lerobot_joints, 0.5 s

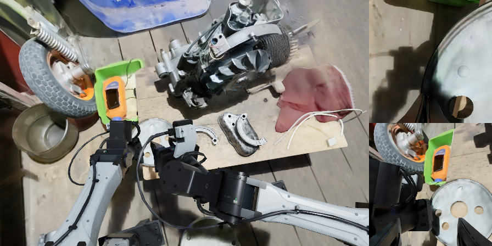R joints 58 69 56 -26 26 56, 246 33 227, 74 38 -56, 7 -87 -50, 52. L joints -17 91 48 -32 -8 -19, 302 163 27, 29 6 -95, 6 -100 -4, 5. Camera 144 1 750, 26 -7 -96, -28 -96 0
{"right_j1.pos": 58.3, "right_j2.pos": 68.5, "right_j3.pos": 55.9, "right_j4.pos": -25.6, "right_j5.pos": 25.7, "right_j6.pos": 55.6, "right_grip.pos": 53, "left_j1.pos": -16.7, "left_j2.pos": 90.7, "left_j3.pos": 48.4, "left_j4.pos": -32.3, "left_j5.pos": -7.6, "left_j6.pos": -18.6, "left_grip.pos": 5}

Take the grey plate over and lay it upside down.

{"right_j1.pos": 58.3, "right_j2.pos": 68.4, "right_j3.pos": 55.9, "right_j4.pos": -25.6, "right_j5.pos": 25.7, "right_j6.pos": 55.6, "right_grip.pos": 53, "left_j1.pos": -16.9, "left_j2.pos": 86.8, "left_j3.pos": 51.3, "left_j4.pos": -31.9, "left_j5.pos": -7.5, "left_j6.pos": -19.1, "left_grip.pos": 0}
